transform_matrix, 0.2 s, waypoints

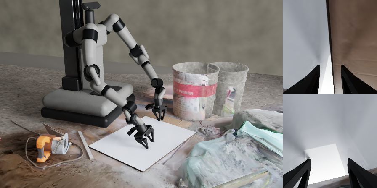R 491 -284 29, 39 15 -91, 21 95 24, 55. L 445 68 22, 23 -32 -92, 36 91 -22, 31. Camera 985 -1702 875, -34 88 -34, 93 36 0
right matrix: -0.894 0.213 0.394 0.491 0.290 0.946 0.146 -0.284 -0.342 0.245 -0.907 0.029; gripper: 0.055
left matrix: -0.902 0.363 0.234 0.445 0.282 0.906 -0.315 0.068 -0.326 -0.218 -0.920 0.022; gripper: 0.031

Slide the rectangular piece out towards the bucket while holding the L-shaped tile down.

right matrix: -0.896 0.207 0.394 0.488 0.282 0.949 0.143 -0.283 -0.344 0.239 -0.908 0.027
left matrix: -0.905 0.351 0.241 0.440 0.274 0.914 -0.300 0.077 -0.325 -0.205 -0.923 0.016; gripper: 0.030
